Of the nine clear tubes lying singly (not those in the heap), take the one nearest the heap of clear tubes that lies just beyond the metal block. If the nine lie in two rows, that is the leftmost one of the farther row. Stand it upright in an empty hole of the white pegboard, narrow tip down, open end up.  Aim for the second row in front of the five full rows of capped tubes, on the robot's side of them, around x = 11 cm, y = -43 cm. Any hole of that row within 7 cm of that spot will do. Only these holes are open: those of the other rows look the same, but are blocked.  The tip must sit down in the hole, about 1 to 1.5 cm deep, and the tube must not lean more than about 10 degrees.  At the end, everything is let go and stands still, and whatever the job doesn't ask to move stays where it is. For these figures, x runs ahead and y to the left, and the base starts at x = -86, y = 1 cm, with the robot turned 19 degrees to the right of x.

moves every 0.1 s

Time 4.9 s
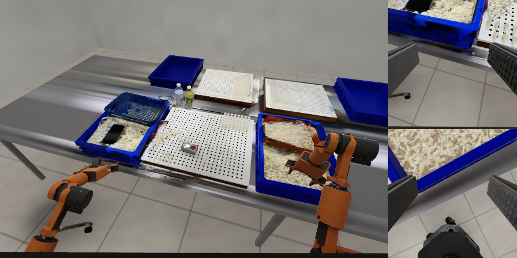C543 R610671355523594525574500433074e585643277 L404678379500566575600498502073e396653245 E500543

B519504511
B519504511
B520504511
B520505511
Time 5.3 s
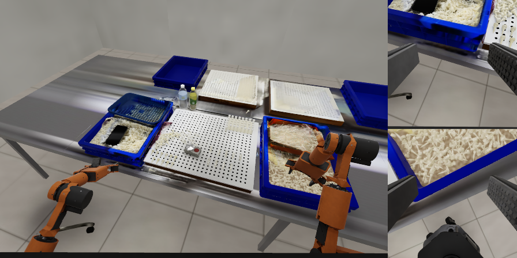C543 R610671355523594525574500433074e585643277 L404678379500566575600498502073e396653245 E500543

B520505511
B520505511
B520505511
B520505511
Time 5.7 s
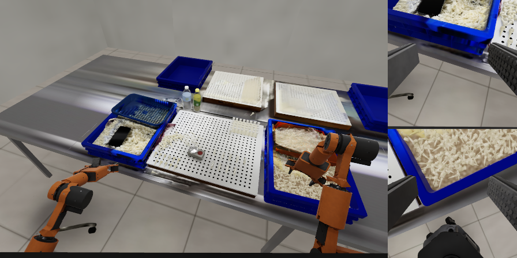C543 R610671355523594525574500433074e585643277 L404678379500566575600498502073e396653245 E500543

B520505511
B519505511
B519504511
B519504510
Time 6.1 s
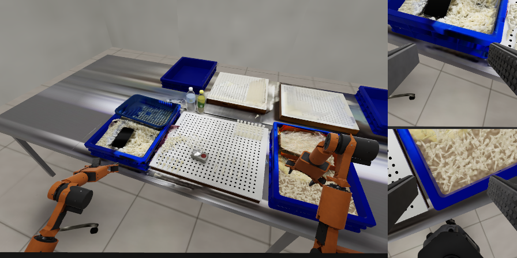C543 R610671355523594525574500433074e585643277 L404678379500566575600498502073e396653245 E500543

B520504510
B520505511
B520505511
B520505511
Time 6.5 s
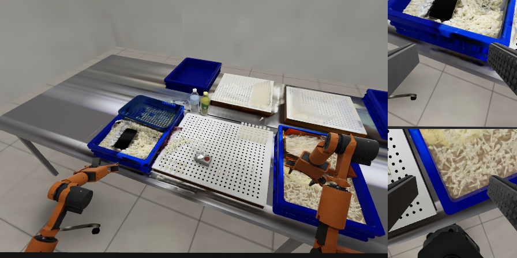C543 R610671355523594525574500433074e585643277 L404678379500566575600498502073e396653245 E500543

B520505511
B520505511
B520504511
B520504511
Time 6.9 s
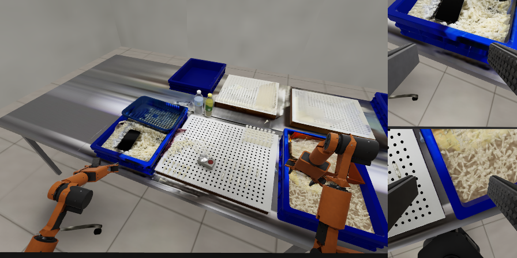C543 R610671355523594525574500433074e585643277 L404678379500566575600498502073e396653245 E500543

B519504511
B519505511
B519505511
B520505511
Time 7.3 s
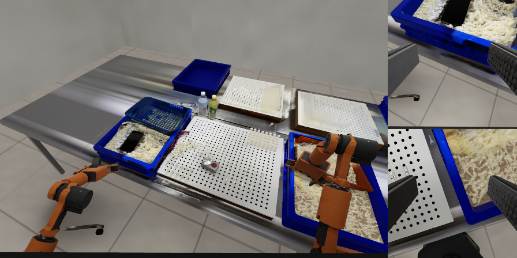C543 R610671355523594525574500433074e585643277 L404678379500566575600498502073e396653245 E500543

B520505511
B520504511
B520504511
B520504511
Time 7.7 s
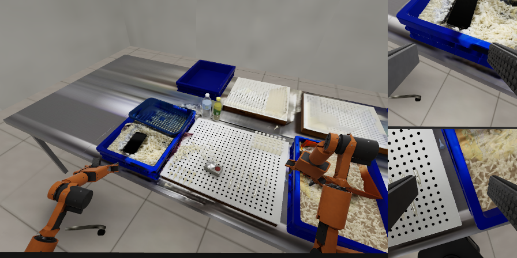C543 R610671355523594525574500433074e585643277 L404678379500566575600498502073e396653245 E500543

B520505511
B520505511
B520505511
B520505511
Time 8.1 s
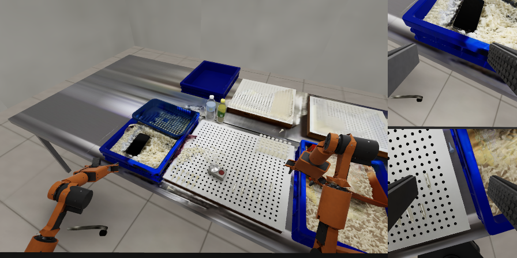C543 R610671355523594525574500433074e585643277 L404678379500566575600498502073e396653245 E500543

B520504511
B520504510
B519504511
B519504511
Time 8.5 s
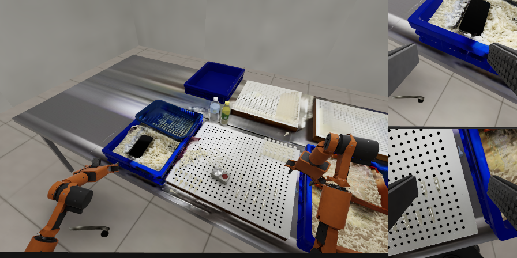C543 R610671355523594525574500433074e585643277 L404678379500566575600498502073e396653245 E500543

B519505511
B520505511
B520505511
B520504511
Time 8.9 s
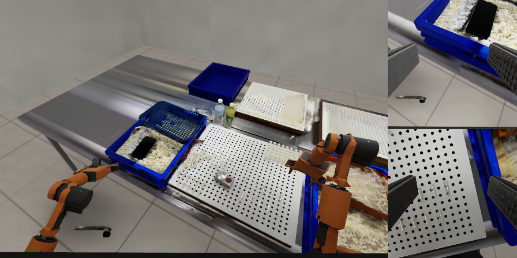C543 R610671355523594525574500433074e585643277 L404678379500566575600498502073e396653245 E500543

B520504511
B520504511
B520504511
B520505511
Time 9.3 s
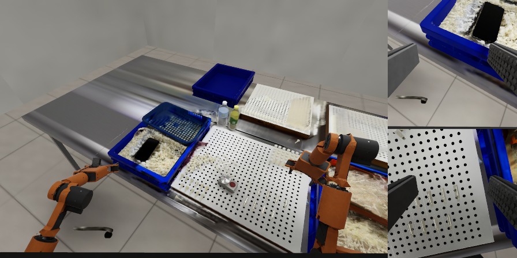C543 R610671355523594525574500433074e585643277 L404678379500566575600498502073e396653245 E500543

B520505511
B520505511
B520504511
B520504511
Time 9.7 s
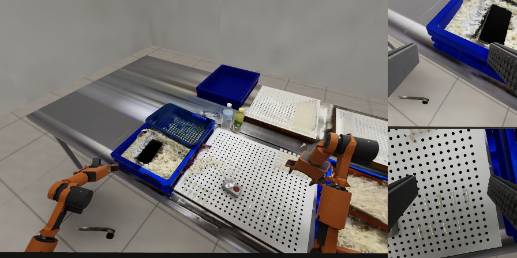C543 R610671355523594525574500433074e585643277 L404678379500566575600498502073e396653245 E500543

B520504511
B520504511
B520505510
B520505511
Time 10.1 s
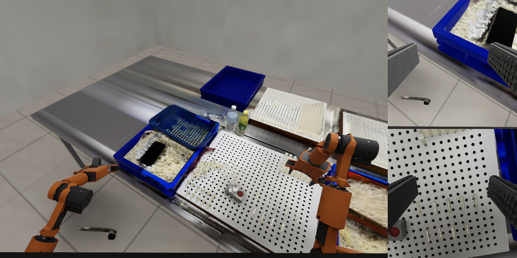C543 R610671355523594525574500433074e585643277 L404678379500566575600498502073e396653245 E500543

B520505511
B520504511
B520504511
B520504511
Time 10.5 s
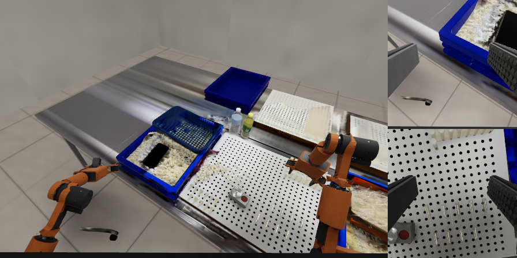C543 R610671355523594525574500433074e585643277 L404678379500566575600498502073e396653245 E500543

B520504511
B520504511
B515503508
B510502504
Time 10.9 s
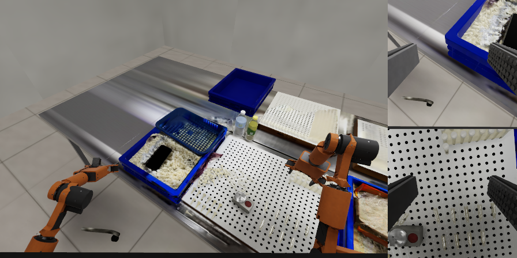C543 R610671355523594525574500433074e585643276 L404678379500566575600498502073e396653245 E500543

B505502502
hold
hold
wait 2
R489511496495497504490
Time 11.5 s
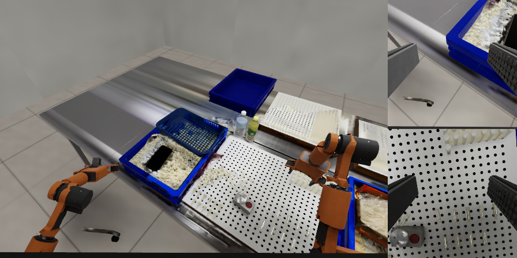C543 R610672354521595524575500434073e585643277 L404678379500566575600498502073e396653245 E500543

R479521492490495507490
R476523491488494508483
R476523492488494509491
R478524493488494509485
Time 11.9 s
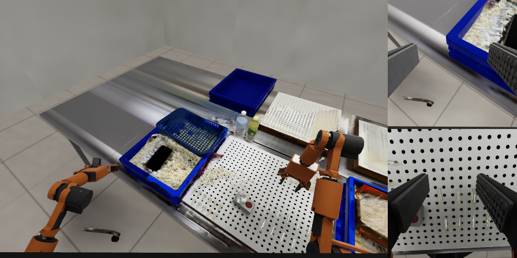C543 R600682351508599508581498441052e584641280 L404678379500566575600498502073e396653245 E500543

R479525492488494508491
R480526493488495508485
R481527493488494508492
R484527494488494508491
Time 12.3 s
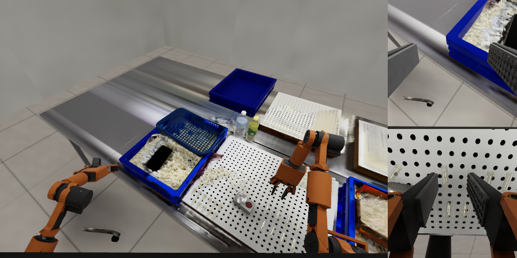C543 R591694347495599488586498449033e584638285 L404678379500566575600498502073e396653245 E500543

R488524496490495507500
R492517497493497505500
R495514498496499503500
R497514500
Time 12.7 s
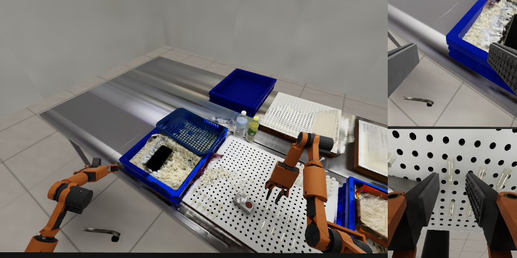C543 R587702346490597480588500453031e585636289 L404678379500566575600498502073e396653245 E500543

R498512500499499501500
R499510499
R499508499
R499506500
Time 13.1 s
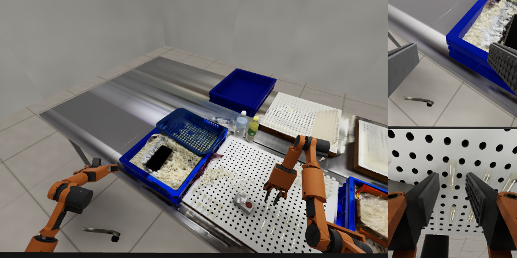C543 R587706346489597479588500453031e585636289 L404678379500566575600498502073e396653245 E500543

R499505500499500501500
R499505500
R499505500
R499504499
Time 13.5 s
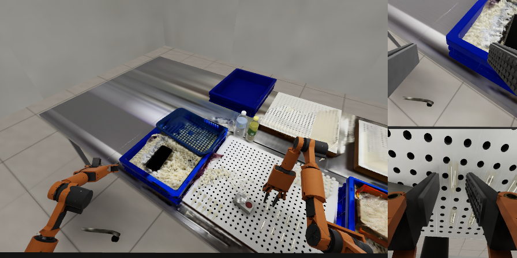C543 R586708346488597478589500454031e586636289 L404678379500566575600498502073e396653245 E500543

R500504499499499500500
R500502500
hold
hold
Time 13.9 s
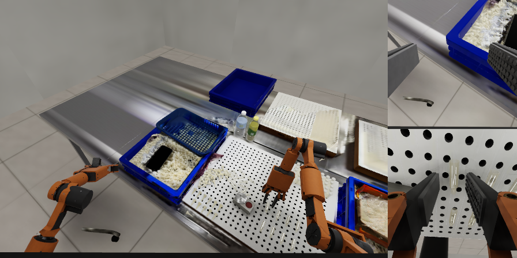C543 R586709345488596476589500454031e586636289 L404678379500566575600498502073e396653245 E500543

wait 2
R501504501
R503507502
R503506501500501500500
R501505501
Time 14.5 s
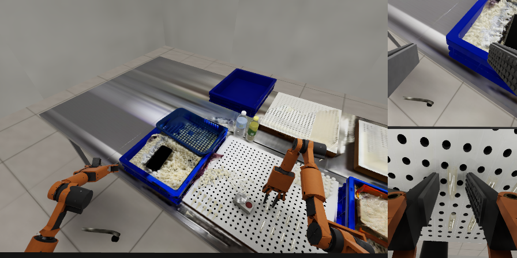C543 R587711346488597477589500454031e586636289 L404678379500566575600498502073e396653245 E500543

R500505500
R500504500
R500504500
R500505500
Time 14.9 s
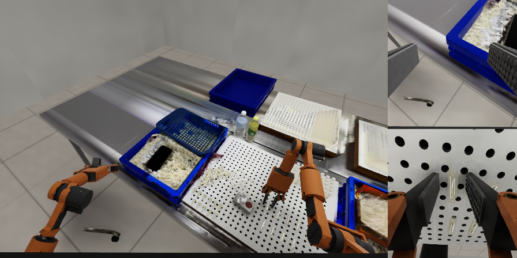C543 R587713347488597477589500454031e587636289 L404678379500566575600498502073e396653245 E500543

R500505500
R500503500500500500495
R500501500500500500495
R500500500500500500492
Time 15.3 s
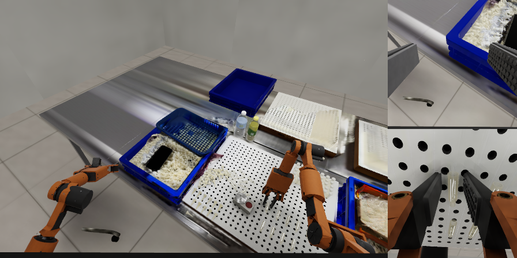C543 R587714347488597477589500454025e587636289 L404678379500566575600498502073e396653245 E500543

R500500500500500500492
R500500500500500500492
R500500500501500500492
R500500500500500500493
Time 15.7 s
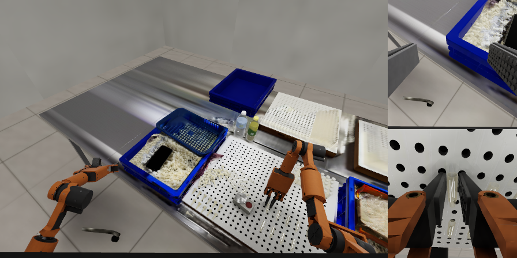C543 R588714347489597477588499453014e587636289 L404678379500566575600498502073e396653245 E500543

R500500500500500500494
R500500500500500500495
R499500499500500500495
R500500500500500500506
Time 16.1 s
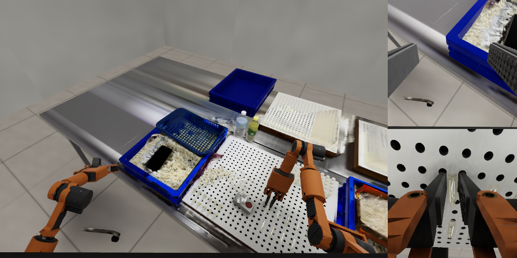C543 R588714347489597478588500453013e587636289 L404678379500566575600498502073e396653245 E500543

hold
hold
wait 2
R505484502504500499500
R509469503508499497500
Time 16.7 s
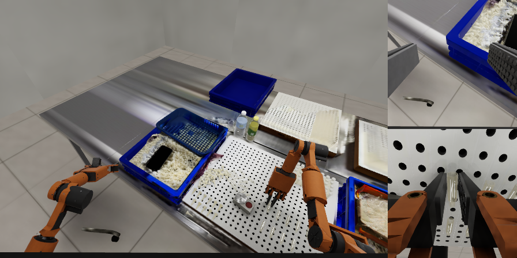C543 R589710347490598481589500453011e587638286 L404678379500566575600498502073e396653245 E500543

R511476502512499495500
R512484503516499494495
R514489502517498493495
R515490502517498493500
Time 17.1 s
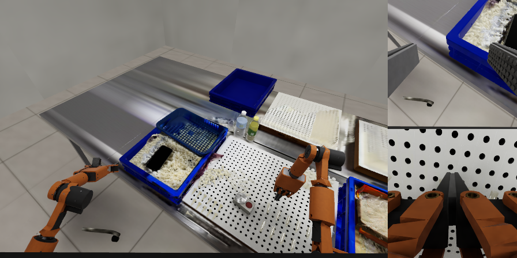C543 R595702349500600505590503456000e585644275 L404678379500566575600498502073e396653245 E500543

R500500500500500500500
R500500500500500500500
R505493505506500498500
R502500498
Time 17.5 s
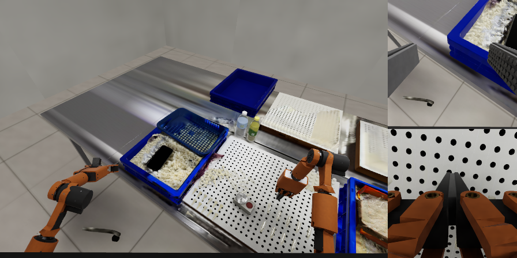C543 R596702349501600508590503456000e585646271 L404678379500566575600498502073e396653245 E500543

hold
hold
R491502495494499502520
R483504491489499504520
R484502493491500503516
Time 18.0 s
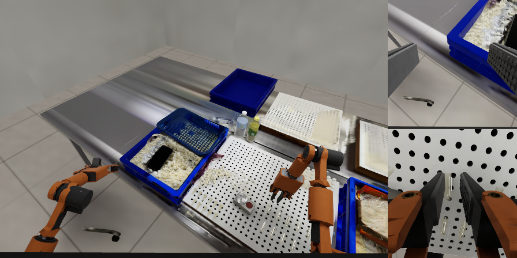C543 R591703347497600499590502457019e584644275 L404678379500566575600498502073e396653245 E500543

R490505496494500502513
R495509497495500502511
R497508498496500501507
R497506499497500501500
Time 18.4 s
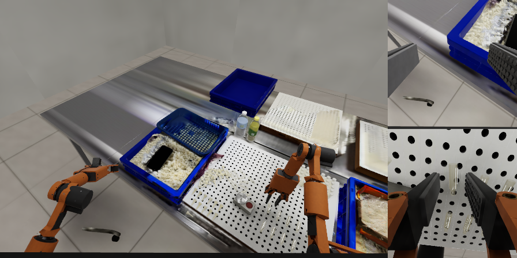C543 R588706345494599491590502457030e584642279 L404678379500566575600498502073e396653245 E500543

R498505499497500501500
R498504499
R498504500498500500500
R498504499
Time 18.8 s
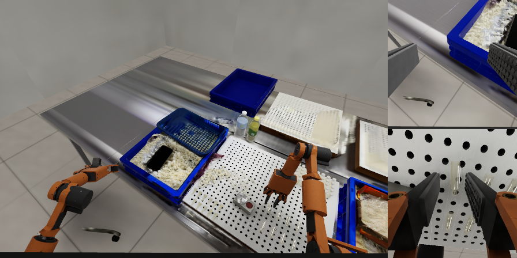C543 R587708345493599488591501458030e584641280 L404678379500566575600498502073e396653245 E500543

R499504499498500501500
R499503500
hold
hold
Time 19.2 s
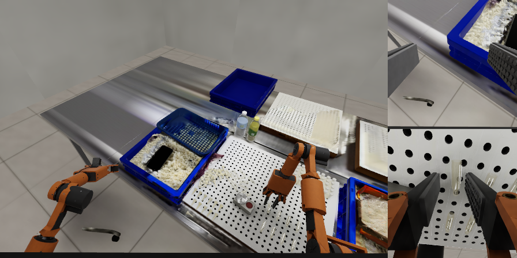C543 R587709345493599486591501458030e584641281 L404678379500566575600498502073e396653245 E500543

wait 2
R502504500
R503508500500501500500
R503507500
R502506500
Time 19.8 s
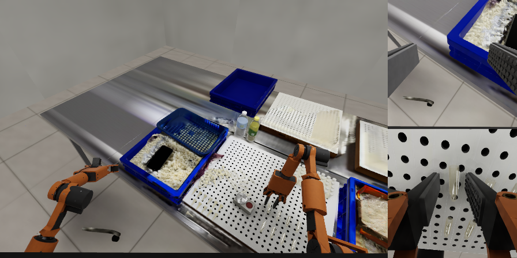C543 R588711345493599486590501457030e585641281 L404678379500566575600498502073e396653245 E500543

R501505500
R500505500
R500505500
R500504500
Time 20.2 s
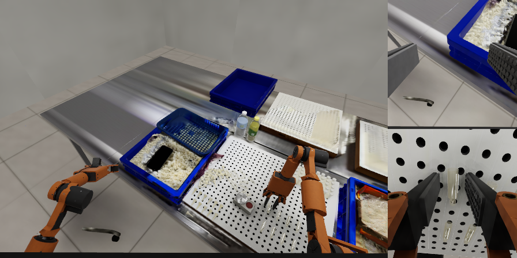C543 R588714345493599486590500457030e585641281 L404678379500566575600498502073e396653245 E500543

R500504500
R500503500500500500495
R500501500500500500495
R500500500500500500493
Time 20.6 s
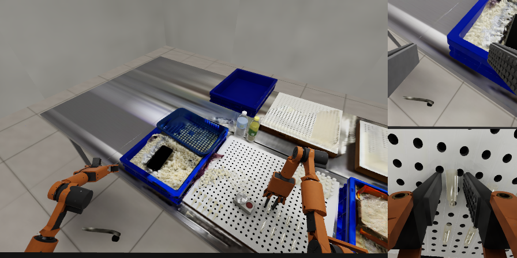C543 R589714345493599486590500456025e585641281 L404678379500566575600498502073e396653245 E500543

R500500500500500500493
R500500500500500500493
R500500500500500500493
R499500501500500500493
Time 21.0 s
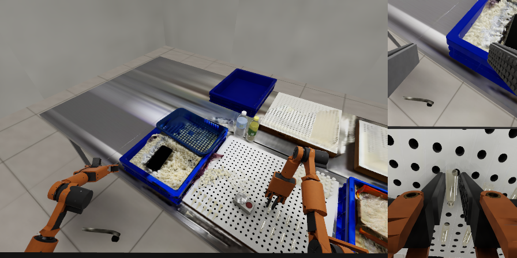C543 R589714345494599486590499456015e585641281 L404678379500566575600498502073e396653245 E500543

R499500501500500500494
R500500500500500500495
R500500500500500500495
R499500500500500500495
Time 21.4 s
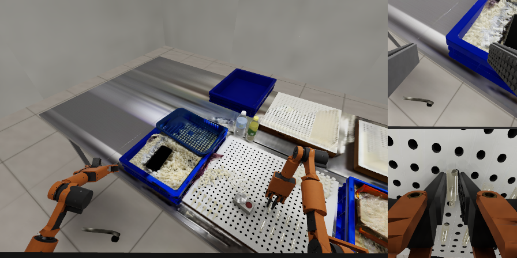C543 R589714345494599486590499456013e585641281 L404678379500566575600498502073e396653245 E500543

R499500500500500500506
hold
hold
hold
R504486502504499499500
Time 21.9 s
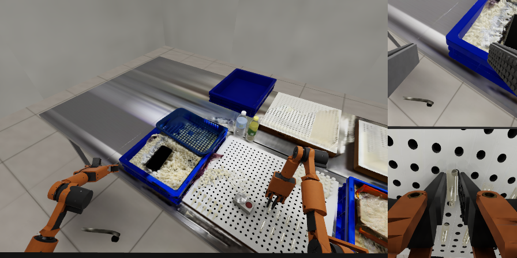C543 R589713345494599487590500456013e585642280 L404678379500566575600498502073e396653245 E500543

R509471503508499497500
R511475503513499495500
R512484503516499494500
R514489502516499494500
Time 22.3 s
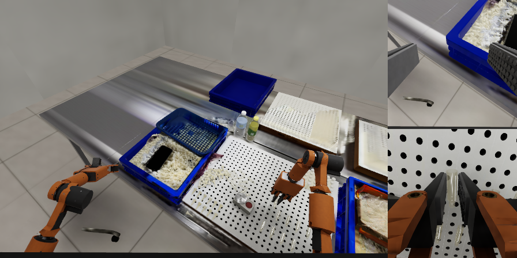C543 R594704347502600508590502457013e585646269 L404678379500566575600498502073e396653245 E500543

R515490503516498493500
R516492503517498493500
R517493503517499494500
R518494503516499493500
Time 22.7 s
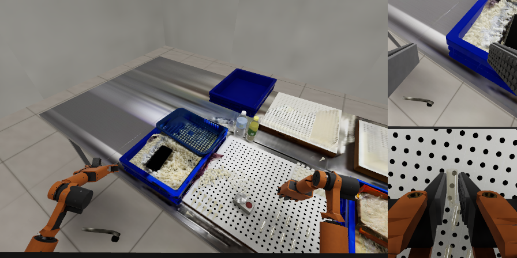C543 R601700350511594533592503460013e586651250 L404678379500566575600498502073e396653245 E500543

R517494504516499493500
R518495504517499493500
R518497503517498493500
R518498502516498494500
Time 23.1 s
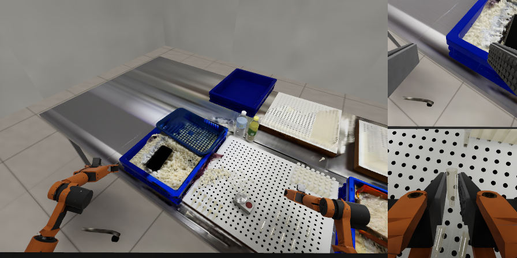C543 R609697352520580557593503463013e589652231 L404678379500566575600498502073e396653245 E500543

R519498503516499494500
R519498505517499493500
R519499504517498493500
R519501503516498493500
